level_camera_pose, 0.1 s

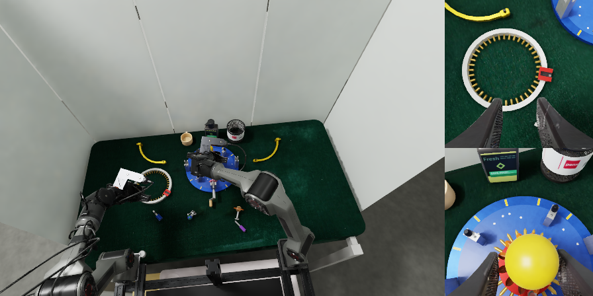R -66 914 540, 11 76 64, 99 0 -16, 48. L -332 869 366, 16 82 55, 95 1 -30, 29. Camera 1051, -1 85 53, 100 1 0
R483728385511576564599500484048 L417717342516582555595501470029

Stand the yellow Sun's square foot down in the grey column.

R484726385511577563598501482037 L417717342516582555595501470030
